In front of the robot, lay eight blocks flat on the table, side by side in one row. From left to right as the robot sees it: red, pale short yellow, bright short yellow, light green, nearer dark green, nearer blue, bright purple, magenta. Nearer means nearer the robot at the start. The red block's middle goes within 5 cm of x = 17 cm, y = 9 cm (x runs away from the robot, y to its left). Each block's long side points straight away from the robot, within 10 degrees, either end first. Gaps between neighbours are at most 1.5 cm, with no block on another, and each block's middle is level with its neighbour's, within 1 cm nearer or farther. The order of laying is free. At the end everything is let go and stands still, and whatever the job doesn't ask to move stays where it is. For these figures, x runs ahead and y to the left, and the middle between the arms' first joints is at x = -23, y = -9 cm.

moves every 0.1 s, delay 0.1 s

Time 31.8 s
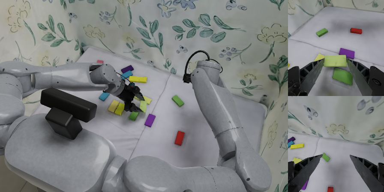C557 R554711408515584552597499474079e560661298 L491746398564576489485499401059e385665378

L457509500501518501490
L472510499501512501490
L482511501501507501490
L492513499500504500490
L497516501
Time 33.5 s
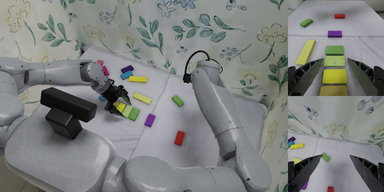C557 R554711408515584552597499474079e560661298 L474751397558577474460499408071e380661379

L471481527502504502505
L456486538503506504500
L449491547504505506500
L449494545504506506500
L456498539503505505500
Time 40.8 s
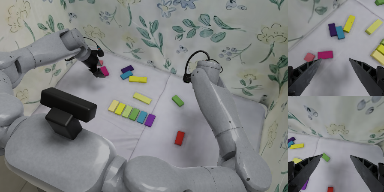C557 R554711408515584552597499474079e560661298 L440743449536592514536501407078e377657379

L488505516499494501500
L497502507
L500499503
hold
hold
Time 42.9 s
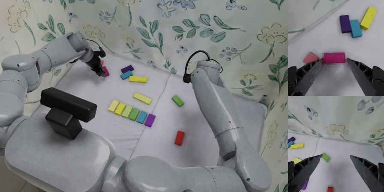C557 R554711408515584552597499474079e560661298 L441754457534593516542500409063e391662382

L500492500500500500492
L500485501500500500492
L500481501500500500492
L500486501
L501494501
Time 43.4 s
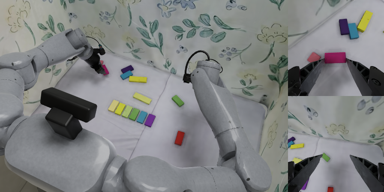C557 R554711408515584552597499474079e560661298 L441749457533593515542500409059e388660382

hold
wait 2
L507497493500502499490
L513496486500504499490
L528495469500509500490
L539495456500514500490
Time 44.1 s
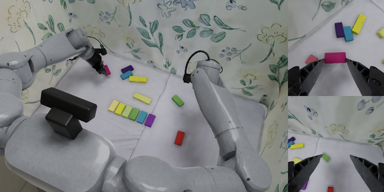C557 R554711408515584552597499474079e560661298 L445747453534593514538500407059e386660382

L547495449500517499490
L544497449500517500490
L545497448500517500490
L546497448500516500490
L547498448500516500490
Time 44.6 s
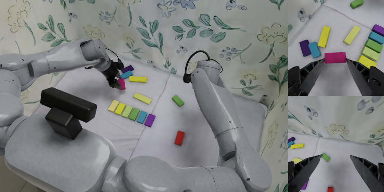C557 R554711408515584552597499474079e560661298 L468745428537593504511500401059e386661381

L547499448500517500490
L547500449500517499490
L546502448500517499490
L546504448500517500490
L547505448500517500490
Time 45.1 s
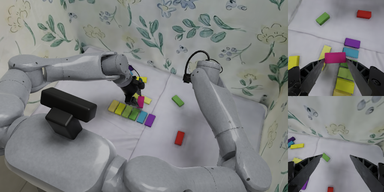C557 R554711408515584552597499474079e560661298 L491745403537593493482500402059e397663383

L541506455500514500490
L534508462500512500490
L522509475500508500490
L514509484500505500490
L506514493
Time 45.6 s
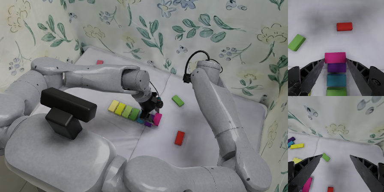C557 R554711408515584552597499474079e560661298 L508748385535593486462500407059e412666382

L502517496
L499515499
L499510500
L500505500500500500514
L500503500500500500512
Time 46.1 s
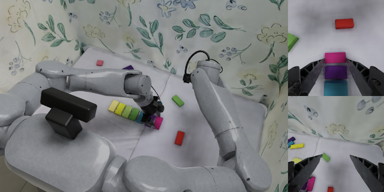C557 R554711408515584552597499474079e560661298 L509754384535593485461500408060e415668380

L500501499500501500508
hold
hold
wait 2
L500492500
L500483500
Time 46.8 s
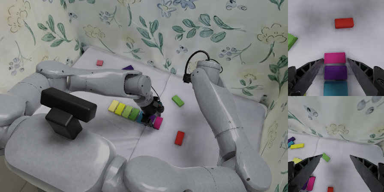C557 R554711408515584552597499474079e560661298 L509754383535593485460500408069e415668380

L506479495499499496509
L513479490497498493510
L526485475493497485506
L539488465491496478500
L534495463490497480500
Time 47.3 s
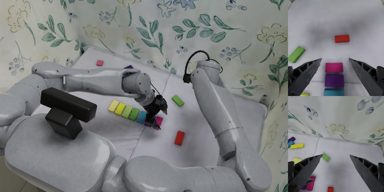C557 R554711408515584552597499474079e560661298 L518745378550585482463502407078e412670379

L530497468491497483500
L521500479494498488500
L512503486496499493500
L505502495499499497500
L501500498
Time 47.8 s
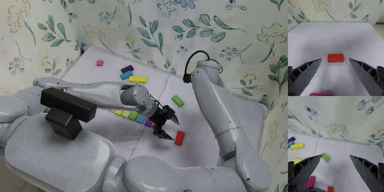C557 R554711408515584552597499474079e560661298 L529744366569569476466500406078e411679373

hold
hold
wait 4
L505505499
L510509497
L513514495
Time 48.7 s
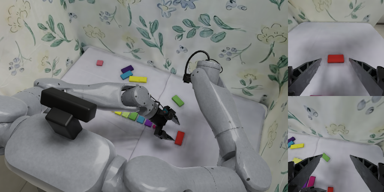C557 R554711408515584552597499474079e560661298 L531745366569568476467501406078e412680372

L513517493499499500500
L509519495
L504518496
L501514499
L500510498
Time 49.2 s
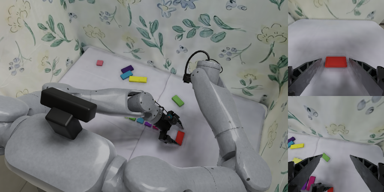C557 R554711408515584552597499474079e560661298 L535753365570568477468500405078e418682369

L500505498500501500473
L500502498500501500473
L500496499500500500484
L500491499500500500491
L501484500500500500491
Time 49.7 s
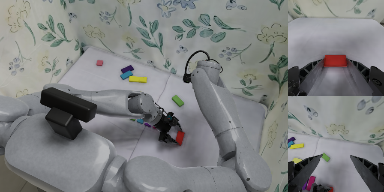C557 R554711408515584552597499474079e560661298 L535754364569568477468500405060e418683368

L501480501500500500491
L501486501
L501495501
hold
hold
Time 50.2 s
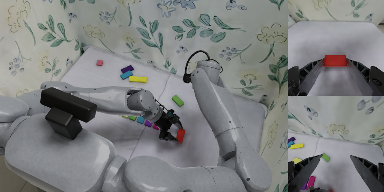C557 R554711408515584552597499474079e560661298 L535749364569568477468500405060e416681370

hold
L493498504
L485496509
L465495520500501500490
L449494528
L441495534500501500490
L442495533
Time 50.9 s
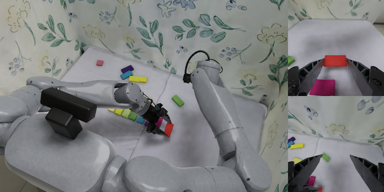C557 R554711408515584552597499474079e560661298 L519747372569568475466500406060e403678373

L442496534501501500490
L442496533
L442498533500501500490
L442499533
L441502535501500501490
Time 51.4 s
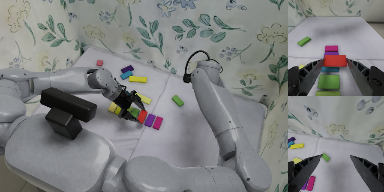C557 R554711408515584552597499474079e560661298 L490745387569567472463500407060e382670375

L441502534
L442504534500501501490
L442506534e486495494
L449508531e490499494
L456509525501500501490
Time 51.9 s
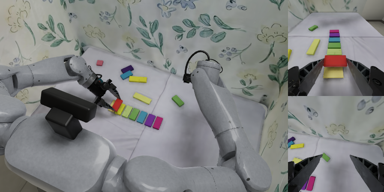C557 R554711408515584552597499474079e560661298 L461746403568568471461500408060e372664373

L470510516
L482510512
L493513504
L498517500
L500514498
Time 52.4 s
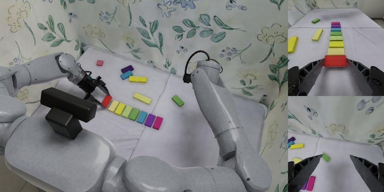C557 R554711408515584552597499474079e560661298 L450751409567568472461501408060e372665372

L500510498
L500505499500500500514
L499503499499500500511
L499502499499500500507
hold
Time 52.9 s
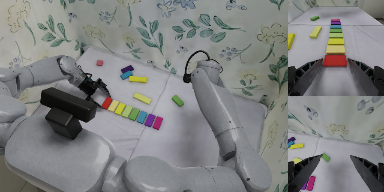C557 R554711408515584552597499474079e560661298 L450755409567568471461500408070e374667372

hold
hold
L501492499
L500483499
L500473501501500500508
L500467502501500500508
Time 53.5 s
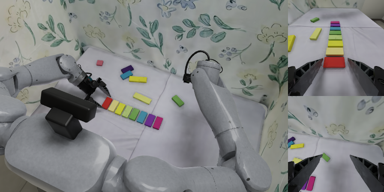C557 R554711408515584552597499474079e560661298 L450751408567568471461499408072e372665372

L500471502501500499505
L500479502
L499488501
L500493501
L500497501
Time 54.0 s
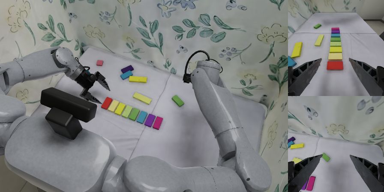C557 R554711408515584552597499474079e560661298 L450741409567568471461500408078e367660371

L500498501
L500498501
L500498501
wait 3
L502500505
L504500510
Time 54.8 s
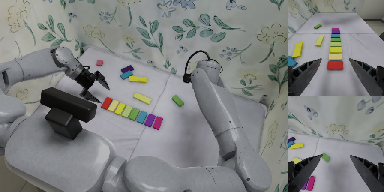C557 R554711408515584552597499474079e560661298 L450740409567568472461500408078e367660372

L509500518
L511500523
L510500519
L506500512
L503501505
